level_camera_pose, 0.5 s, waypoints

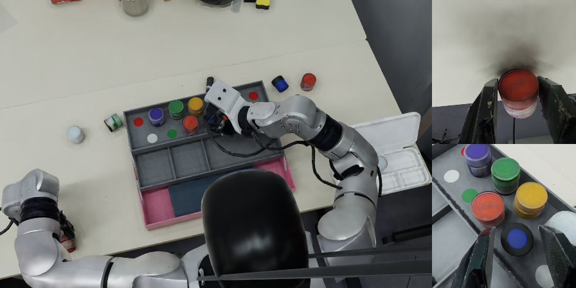R -13 833 408, -68 65 35, 46 0 89, 39. L -320 931 169, 19 96 -20, 96 -14 25, 34. Camera 950, 0 92 38, 100 0 0
R497708352432565535546500589039 L420733292519596480596486525034

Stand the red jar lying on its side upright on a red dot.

R516699358438567540556503583056 L423717297527596500595473519022
